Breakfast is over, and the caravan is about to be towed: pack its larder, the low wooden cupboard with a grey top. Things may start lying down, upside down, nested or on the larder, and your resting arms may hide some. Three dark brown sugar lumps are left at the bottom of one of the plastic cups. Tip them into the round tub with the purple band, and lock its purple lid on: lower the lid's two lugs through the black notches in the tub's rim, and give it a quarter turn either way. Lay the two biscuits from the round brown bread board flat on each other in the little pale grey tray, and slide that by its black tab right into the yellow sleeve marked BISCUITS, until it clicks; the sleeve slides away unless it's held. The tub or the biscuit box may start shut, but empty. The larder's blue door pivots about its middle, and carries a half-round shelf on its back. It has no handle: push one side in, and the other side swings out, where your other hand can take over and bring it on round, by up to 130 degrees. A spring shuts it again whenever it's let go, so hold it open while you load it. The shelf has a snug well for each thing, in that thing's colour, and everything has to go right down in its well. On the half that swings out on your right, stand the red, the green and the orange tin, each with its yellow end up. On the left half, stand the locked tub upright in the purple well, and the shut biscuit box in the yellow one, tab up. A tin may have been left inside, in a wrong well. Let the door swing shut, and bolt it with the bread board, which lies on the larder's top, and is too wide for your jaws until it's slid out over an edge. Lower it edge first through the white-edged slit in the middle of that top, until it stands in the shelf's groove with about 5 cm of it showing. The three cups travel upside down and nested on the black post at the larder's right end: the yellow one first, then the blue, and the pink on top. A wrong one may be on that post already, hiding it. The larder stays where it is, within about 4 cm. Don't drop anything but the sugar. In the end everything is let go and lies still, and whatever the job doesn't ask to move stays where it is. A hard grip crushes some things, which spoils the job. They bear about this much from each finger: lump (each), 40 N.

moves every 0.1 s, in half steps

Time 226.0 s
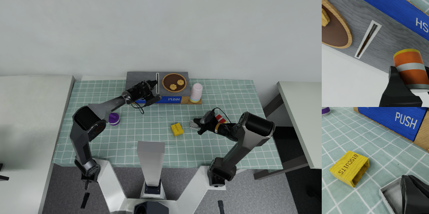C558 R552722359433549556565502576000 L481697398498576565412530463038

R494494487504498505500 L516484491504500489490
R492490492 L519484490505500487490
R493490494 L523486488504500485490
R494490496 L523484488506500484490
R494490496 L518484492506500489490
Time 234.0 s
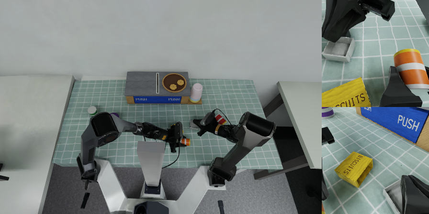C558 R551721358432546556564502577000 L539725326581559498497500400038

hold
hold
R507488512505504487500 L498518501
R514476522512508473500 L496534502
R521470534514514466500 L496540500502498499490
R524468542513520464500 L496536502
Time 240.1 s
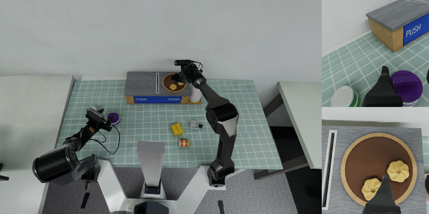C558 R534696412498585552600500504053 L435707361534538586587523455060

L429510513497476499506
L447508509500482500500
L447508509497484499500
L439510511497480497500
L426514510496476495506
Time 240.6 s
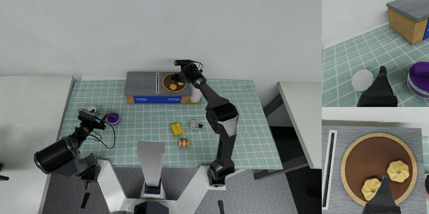C558 R534696412498585552600500504053 L422709363521540589593520469066

L425518508495478493506
L425526508494480492500
L434530509493484490500
L444530507493486490500
L461520506495492493500
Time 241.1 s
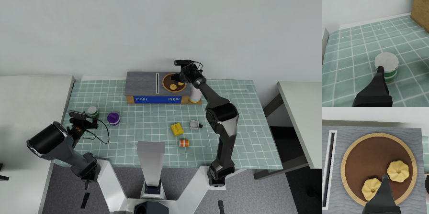C558 R534696412498585552600500504053 L410715364512544589598512481070

L472522505495496493500
L478524505495498493500
L483524505495498493500
L485520506496500495500
L487516506498500494500
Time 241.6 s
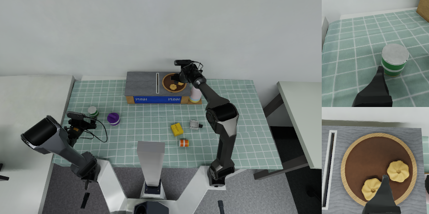C558 R534696412498585552600500504053 L405720365512547587599505484070

L485514506498498494500
L487514506
L489514505498500496500
L488510503
L491506504
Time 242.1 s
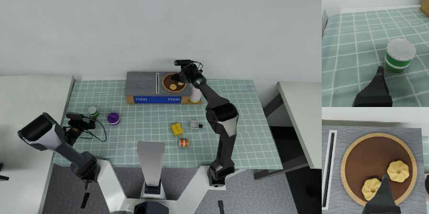C558 R534696412498585552600500504053 L404723365513548587599501485070

L494502502
L496500502
L496498502
L497498503
L497498503
hold
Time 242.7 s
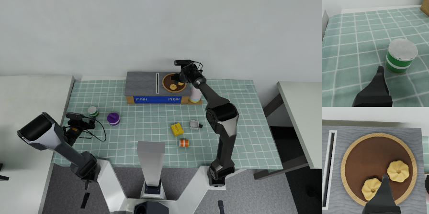C558 R534696412498585552600500504053 L403723365513548587599502485070

hold
hold
hold
R498520510501500502500 L503510518499500498500
R497538519500500504500 L508518538498500496500
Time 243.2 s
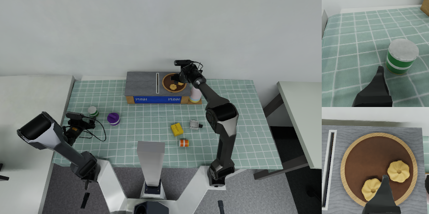C558 R534697413498585552600500504053 L403724367514548586599501484070

R494548527 L509524551
R496552530 L508524553
R499538522 L505522548
R500520520 L505520543
R499504513 L503514532
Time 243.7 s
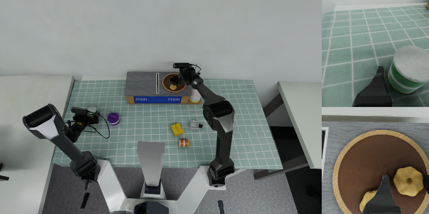C558 R533705416497586551600502503053 L405729375514549586599500484070

R500502511 L502510521
R501504506 L500504511
R501504506 L501502506
R501502506 L502500504
R502504506 L502500504
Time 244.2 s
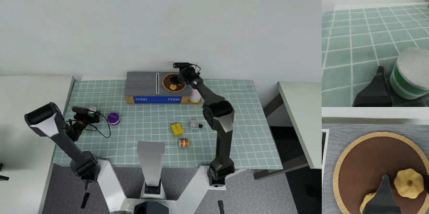C558 R533705417496585552600502504053 L405731378514549586599500485070

R502504504503500501460 L502498504502500499460
R501502502502500499460 L502498504502500499460
R500504500500498500462 L501498502500500500460
R501504497499498498462 L501498502500500500460
R501504497499498498462 L500500500500500500460
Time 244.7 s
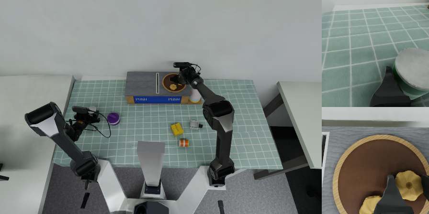C558 R533705418496585553600502504039 L405730378514549586599500484050

R501502497 L500500500501500502460
R500478496 L500484500
R502452495 L500470500
R502454495 L499466498
R500462496 L503472497
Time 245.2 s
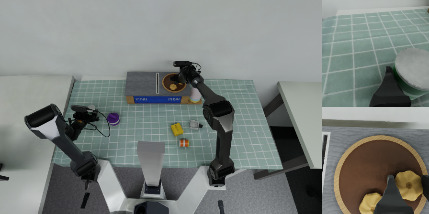C558 R533703417497586552600501504039 L405727378513548587599501485050

R499470498 L504478498
R499474498 L502480499
R499474498 L500478500
R498474501 L500484500
R498478501 L500490500
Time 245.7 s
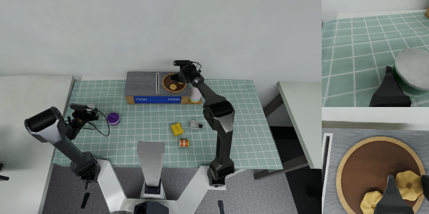C558 R533701417497585552600501504039 L405724378513548586599500485050

R498486501 L500494500
R499494498 L499494498
L500494500
hold
hold
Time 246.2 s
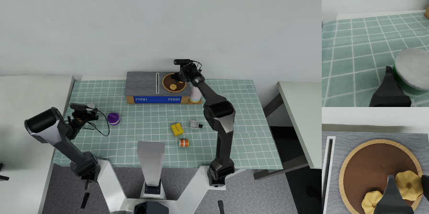C558 R533700417496585553600502504039 L405723378513548586599500484050

hold
hold
R510496472502510499490 L504502509493496499490
R519490444504518500490 L508504518484494498490
R522488440506522499490 L509504520484492498490
R524490440509520501490 L511502521481486497490
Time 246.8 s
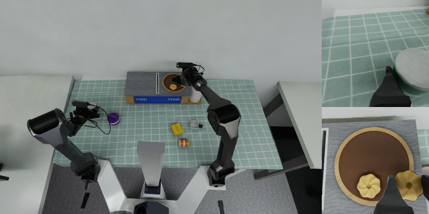C558 R537698408501585553600501495039 L407723381512555583599500486050

R524494435511520500490 L517498523481484495490
R521498447509516501490 L512498519485486496490
R518506446509514501490 L515494515487484495490
R521514441509512501490 L520490516486484493490
R520518439509512501490 L522488515486484493490
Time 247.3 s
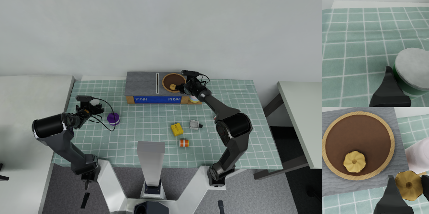C558 R542698396508583555599501485039 L411723384507563578600497494050

R517528438507512501490 L524486511488482492490
R517536438505510502490 L527486508487482490490
R515544439503510501490 L529484507487482490490
R515548439503508501490 L532482504489482489490
R513552440501506502490 L534482498489484489490
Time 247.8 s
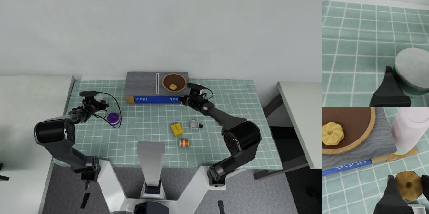C558 R547706380513582556597501475039 L418719386502569572599491506050

R513554438501506502490 L537482495489484489490
R515556437498504501490 L541480493488482488490
R515556437498504501490 L545478489486484488490
R513546449 L538482488489486489490
R513546449497502503490 L537484484488486488490
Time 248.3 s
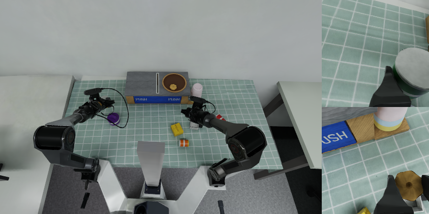C558 R551716367515583554596501471039 L426714385499574567597484518050

R513548444495502504490 L538484482486488488490
R514548442494502502490 L538484482486490488490
R507532460 L544484477486490487490
R501516482 L551482472486490487490
R496508495 L555482466485488485490
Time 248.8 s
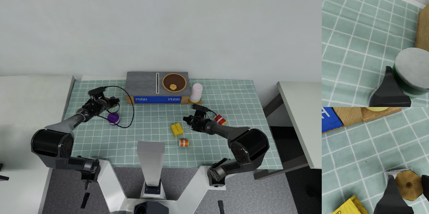C558 R554722359516584551595502468039 L436711380501580561594479526050

R497506497 L556482463484486483490
R497506497 L553482460484488483490
R498506496 L550484459483488486490
R498506496 L556484452480488484490
R499504498 L562484445478488483490
